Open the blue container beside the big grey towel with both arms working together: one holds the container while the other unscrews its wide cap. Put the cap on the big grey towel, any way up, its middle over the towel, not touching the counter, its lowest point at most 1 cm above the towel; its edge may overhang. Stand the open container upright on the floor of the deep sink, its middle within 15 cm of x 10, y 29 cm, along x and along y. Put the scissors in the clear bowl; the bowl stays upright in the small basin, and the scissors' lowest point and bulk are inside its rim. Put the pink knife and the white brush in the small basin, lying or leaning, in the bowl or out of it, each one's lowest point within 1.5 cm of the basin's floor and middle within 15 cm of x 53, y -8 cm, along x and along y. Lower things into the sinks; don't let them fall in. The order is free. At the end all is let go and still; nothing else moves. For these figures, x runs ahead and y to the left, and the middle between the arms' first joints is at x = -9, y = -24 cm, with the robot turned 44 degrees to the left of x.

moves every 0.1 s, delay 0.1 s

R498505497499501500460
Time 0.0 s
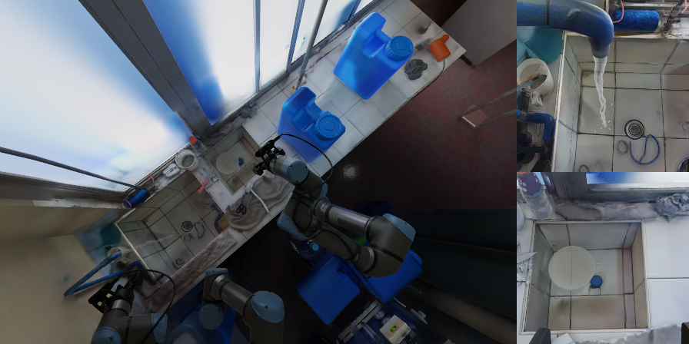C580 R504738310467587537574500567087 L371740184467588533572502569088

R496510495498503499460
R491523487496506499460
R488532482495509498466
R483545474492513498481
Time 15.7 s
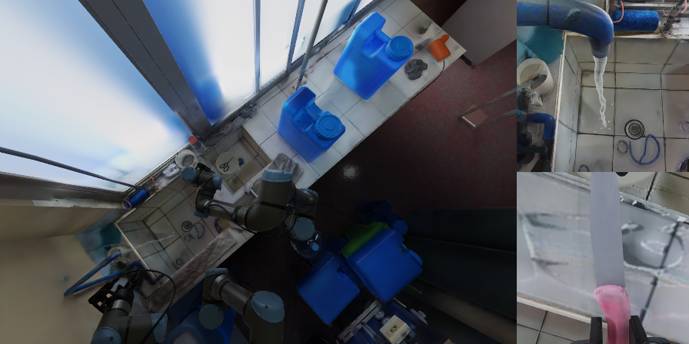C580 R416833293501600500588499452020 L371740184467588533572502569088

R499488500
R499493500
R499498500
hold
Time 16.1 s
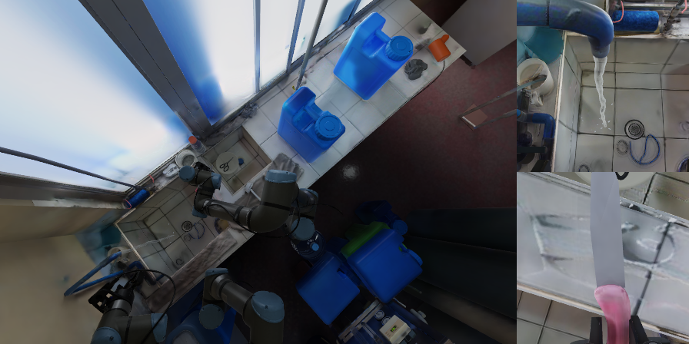C580 R416829293500600500588499452020 L371740184467588533572502569088

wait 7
R506500503500498500490
R511500506
R528501514500494500490
R539501520500491500490
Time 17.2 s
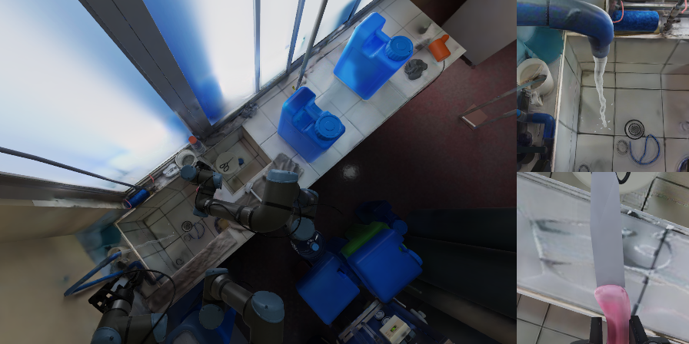C580 R418828294500600500589500454020 L371740184467588533572502569088

R555501528500487500490
R561500531500486500490
R567500534500485500490
R568500533500485500490
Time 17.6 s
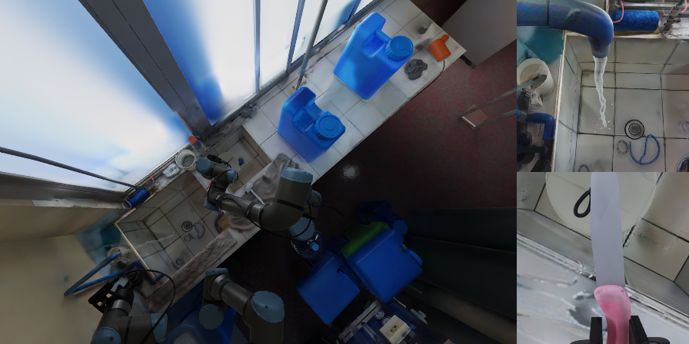C580 R437828304500600500595500468020 L371740184467588533572502569088

R568501534500485500490
R568501533500485500490
R567504534500485500490
R567507533500485500490
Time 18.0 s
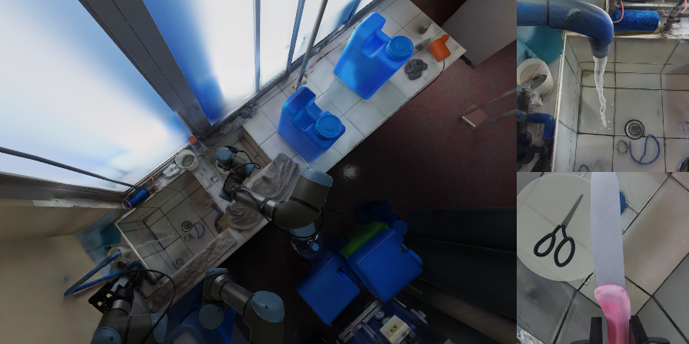C580 R461828317500600500599500487020 L371740184467588533572502569088

R559525529500487500490
R551541525500489500490
R532562515500493499490
R518571508500496499490
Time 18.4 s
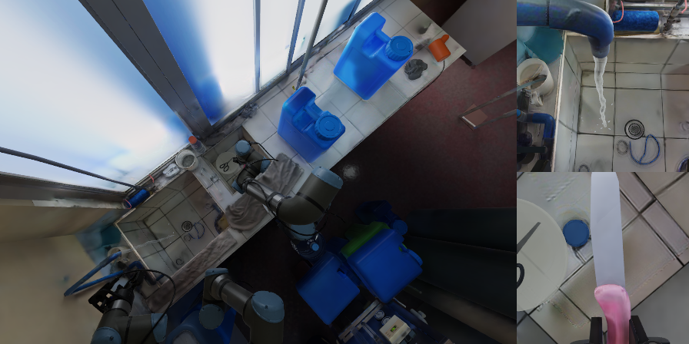C580 R481838327499600500600501502020 L371740184467588533572502569088

R506577501
R504577500
R503577499
R503577499
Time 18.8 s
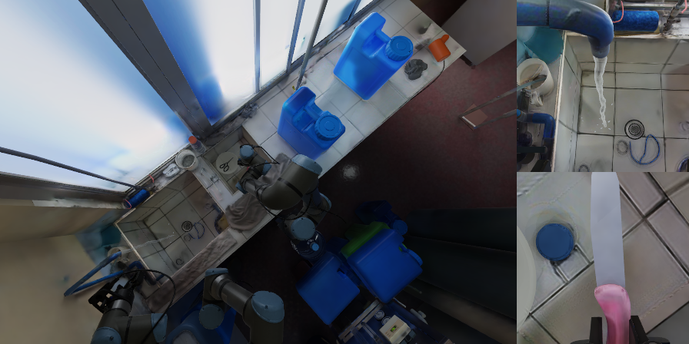C580 R483864329500600501600500505020 L371740184467588533572502569088

R503567499
R502556500
R501537500
R502526500
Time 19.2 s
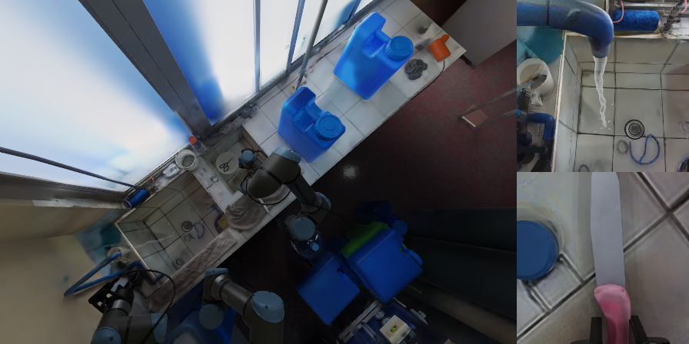C580 R484887329500600500600500505020 L371740184467588533572502569088

R502512499
R502506500
R501501500500500500514
R501501500500500500509
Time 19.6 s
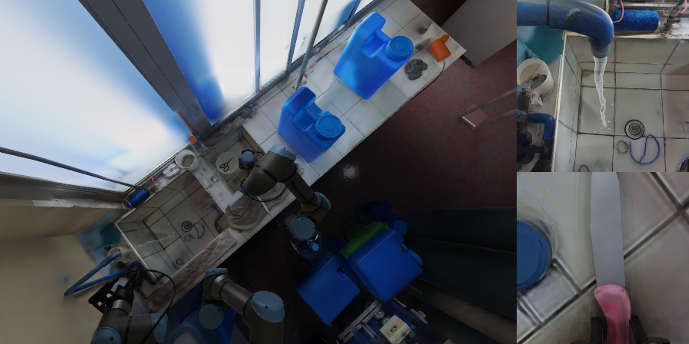C580 R484891329500600500600500504020 L371740184467588533572502569088

R501501499499500500509
R502502499
R502502499
hold
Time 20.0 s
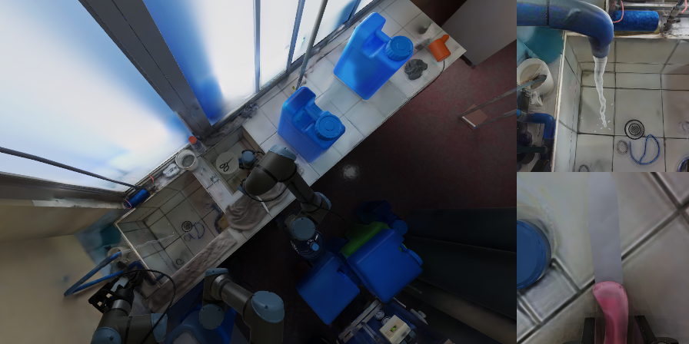C580 R484891329500600500600500504029 L371740184467588533572502569088

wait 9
R500494500
R500488500
R499465500
R499447501
